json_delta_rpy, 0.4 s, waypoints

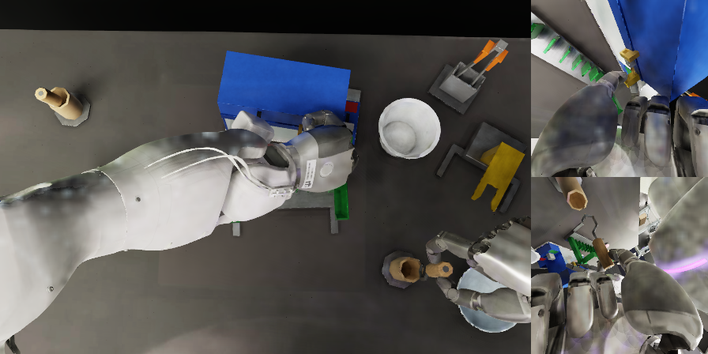R 298 -210 202, -8 56 -82, -97 -24 -6, 16, tips -49 -75 196, -47 -98 196, -29 -70 100, -9 -76 95, 8 -85 85. L 480 -73 103, 53 -12 -84, 16 -96 24, 14, tips -42 85 191, -41 106 191, -23 78 97, -4 79 91, 17 85 83. Camera 302 11 866, 16 1 -99, 4 -100 -1

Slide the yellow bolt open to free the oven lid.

{"right": {"position": {"x": 0.0, "y": 0.0, "z": -0.1}, "grip": 0.00, "thumb": {"thumb_x": -0.2, "thumb_y": 0.4, "thumb_z": 0.2}, "index": {"index_x": 0.0, "index_y": -0.1, "index_z": 0.1}}, "left": {"position": {"x": -1.1, "y": -5.3, "z": -0.8}, "rotation": {"roll": -0.1, "pitch": 0.1, "yaw": 0.0}, "grip": 0.00}}
